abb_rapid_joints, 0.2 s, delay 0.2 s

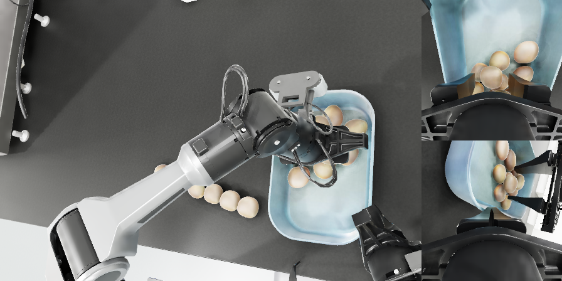R joints 63 78 -10 51 -33 66, 206 -108 73, 71 41 -57, 50 28 82, 0. L joints -47 124 -99 -1 66 -49, 303 -30 54, 5 -6 -100, -3 100 -6, 55. Camera 172 -218 693, 19 53 -83, 12 -85 -52
T_ROB_R: MoveAbsJ [63.0,77.5,-10.1,51.1,-33.3,66.1], vmax, fine, tool0;
T_ROB_R: g_MoveTo 0.0;
T_ROB_L: MoveAbsJ [-47.2,124.1,-98.7,-0.7,65.9,-48.7], vmax, fine, tool0;
T_ROB_L: g_MoveTo 55.1;

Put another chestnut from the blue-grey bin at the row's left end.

T_ROB_R: MoveAbsJ [63.3,79.6,-9.7,49.7,-33.3,66.6], vmax, fine, tool0;
T_ROB_L: MoveAbsJ [-47.2,126.6,-99.4,-0.4,65.8,-48.8], vmax, fine, tool0;
T_ROB_L: g_MoveTo 54.7;
